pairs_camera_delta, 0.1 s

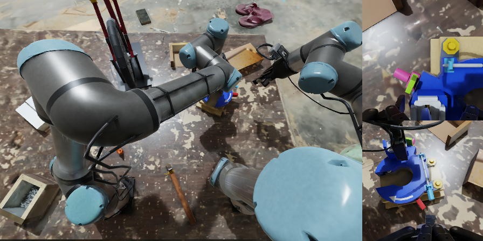R 342 -177 677, -29 14 95, 62 -73 30, 0. L 121 -210 798, -2 35 94, 90 42 -14, 76. Camera 780, 2 -36 -93

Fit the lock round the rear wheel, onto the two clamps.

R: grip=+1 | L: position x=+0 y=+0 z=+0 grip=-4
